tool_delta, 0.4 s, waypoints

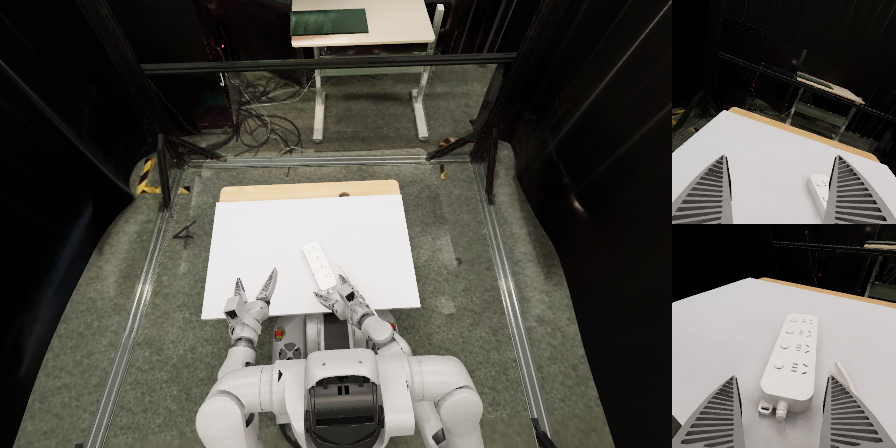R -36 1252 462, -50 53 68, 80 0 60, 103. L -261 1080 432, -2 33 94, 94 -32 13, 119. Camera 1294, -1 87 50, 100 1 0

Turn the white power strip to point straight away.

R494506528501501500457
